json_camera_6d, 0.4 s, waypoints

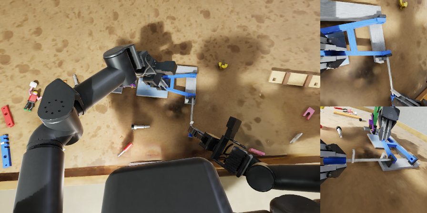R 141 103 808, -56 -36 75, 70 28 66, 16. L 16 -90 865, 47 41 78, -29 91 -30, 12. Camera 848, 0 -31 -95
{"right": {"position": [0.141, 0.103, 0.808], "rotation": [0.449, -0.889, -0.091, 0.697, 0.285, 0.658], "gripper": 0.016}, "left": {"position": [0.016, -0.090, 0.865], "rotation": [0.834, 0.085, -0.546, -0.289, 0.910, -0.299], "gripper": 0.012}}

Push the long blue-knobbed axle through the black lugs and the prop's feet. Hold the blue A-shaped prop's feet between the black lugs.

{"right": {"position": [0.148, 0.043, 0.827], "rotation": [0.447, -0.890, -0.092, 0.698, 0.283, 0.658], "gripper": 0.000}, "left": {"position": [0.016, -0.090, 0.865], "rotation": [0.834, 0.085, -0.546, -0.288, 0.910, -0.298], "gripper": 0.000}}
